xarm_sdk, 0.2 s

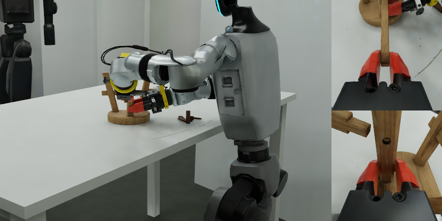R 320 87 52, 70 67 -24, 71 -68 20, 19. L 233 205 112, 49 -65 -59, -82 -57 -6, 10. Camera -548 1095 352, 57 -79 -23, -81 -59 1
right.set_servo_cartesian([320.4, 86.7, 51.7, 140.6, -72.0, 84.3])
right.set_gripper_position(190)
left.set_servo_cartesian([232.6, 204.8, 111.5, -174.2, -53.9, -60.1])
left.set_gripper_position(103)

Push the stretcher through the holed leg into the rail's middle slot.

right.set_servo_cartesian([320.9, 86.0, 49.7, 141.1, -71.7, 83.6])
right.set_gripper_position(0)
left.set_servo_cartesian([236.0, 200.9, 110.7, -175.3, -53.9, -59.4])
left.set_gripper_position(0)
